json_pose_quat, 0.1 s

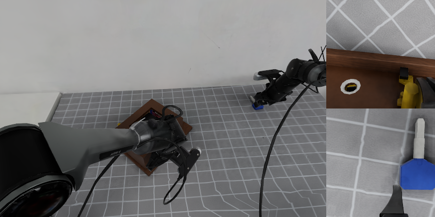R 514 -356 41, 27 6 -96, 19 -98 -1, 53. L 286 55 60, 28 11 -95, -74 65 -14, 0. Camera 11 38 597, 66 2 -75, 0 -100 -3
{"right": {"position": [0.514, -0.356, 0.041], "rotation": [0.018, -0.986, -0.096, -0.136], "gripper": 0.053}, "left": {"position": [0.286, 0.055, 0.060], "rotation": [0.150, -0.415, 0.897, -0.008], "gripper": 0.000}}

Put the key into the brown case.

{"right": {"position": [0.520, -0.352, 0.034], "rotation": [0.017, -0.985, -0.098, -0.144]}}
